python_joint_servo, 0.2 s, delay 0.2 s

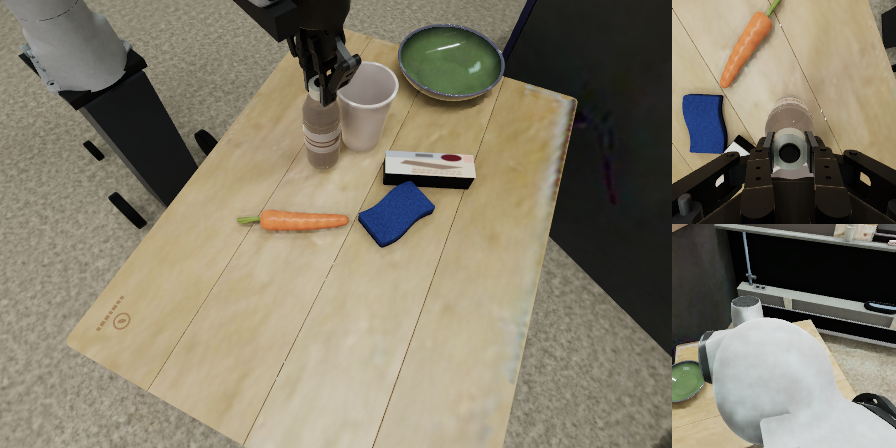R joints 8 7 6 -127 1 134 69, 520 138 187, -1 2 -100, -99 17 2, 26. Camera 794 -143 542, -30 34 -89, 75 66 0
arm.servo_j([0.144, 0.118, 0.110, -2.222, 0.016, 2.334, 1.198])
arm.gripper.move(0.026)

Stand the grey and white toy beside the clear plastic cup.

arm.servo_j([0.144, 0.135, 0.106, -2.205, -0.015, 2.340, 1.233])
arm.gripper.move(0.000)
